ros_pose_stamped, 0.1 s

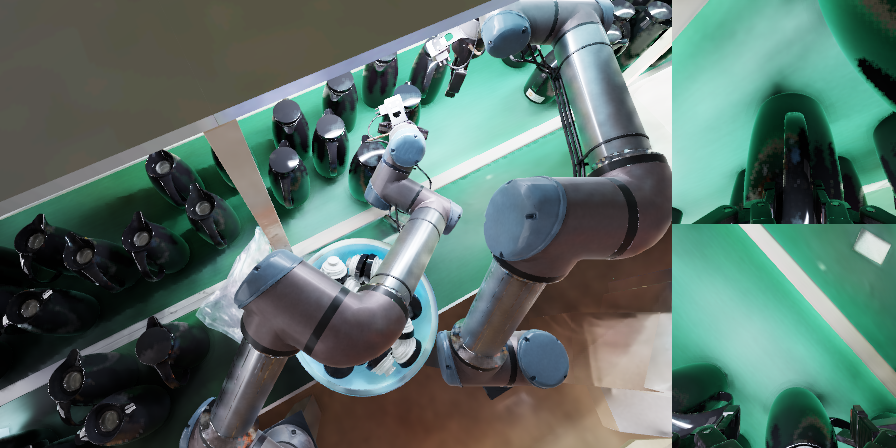R 683 -450 275, 0 0 -100, -79 62 0, 87. L 678 -324 156, 59 -39 -71, 55 83 0, 33. Camera 191 90 1016, 31 -13 -94, -39 -92 0
right_pose: {position: {x: 0.6834, y: -0.4499, z: 0.2749}, orientation: {x: -0.437, y: 0.899, z: 0.002, w: 0.000}}
right_gripper: {position: 0.0873}
left_pose: {position: {x: 0.6783, y: -0.3239, z: 0.1563}, orientation: {x: 0.266, y: 0.886, z: -0.109, w: 0.364}}
left_gripper: {position: 0.0329}

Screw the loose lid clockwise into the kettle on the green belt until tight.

right_pose: {position: {x: 0.7239, y: -0.3911, z: 0.2667}, orientation: {x: -0.437, y: 0.899, z: 0.003, w: 0.000}}
right_gripper: {position: 0.0876}
left_pose: {position: {x: 0.6791, y: -0.3238, z: 0.1581}, orientation: {x: 0.265, y: 0.885, z: -0.111, w: 0.367}}
left_gripper: {position: 0.0002}
